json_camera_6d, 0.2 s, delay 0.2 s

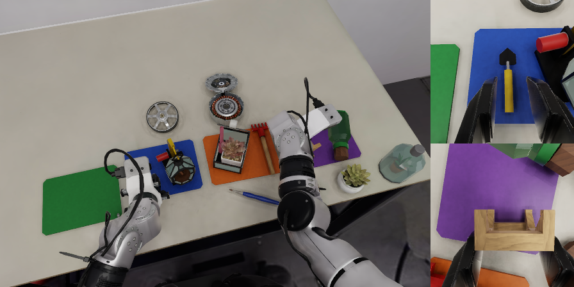R 217 8 768, 47 24 85, 41 80 -45, 54. L -159 81 716, -17 -35 92, 98 -19 11, 29. Camera 712, 0 -48 -88
{"right": {"position": [0.217, 0.008, 0.768], "rotation": [0.786, -0.554, -0.275, 0.407, 0.798, -0.445], "gripper": 0.054}, "left": {"position": [-0.159, 0.081, 0.716], "rotation": [-0.140, -0.918, -0.371, 0.975, -0.193, 0.109], "gripper": 0.029}}

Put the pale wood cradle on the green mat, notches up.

{"right": {"position": [0.217, -0.001, 0.754], "rotation": [0.786, -0.553, -0.277, 0.406, 0.799, -0.444], "gripper": 0.012}, "left": {"position": [-0.159, 0.081, 0.716], "rotation": [-0.140, -0.918, -0.371, 0.975, -0.193, 0.109], "gripper": 0.030}}
